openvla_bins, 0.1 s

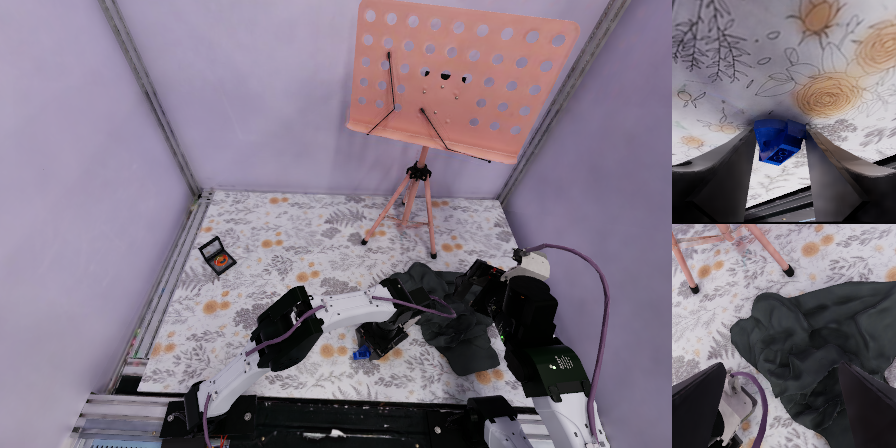R 317 136 702, 13 -43 89, 93 36 4, 84. L 87 336 840, -4 65 76, 60 62 -50, 36. Camera 875, 1 -64 -77

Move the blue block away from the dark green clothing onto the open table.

128 128 128 128 128 128 255 116 127 127 128 131 132 0
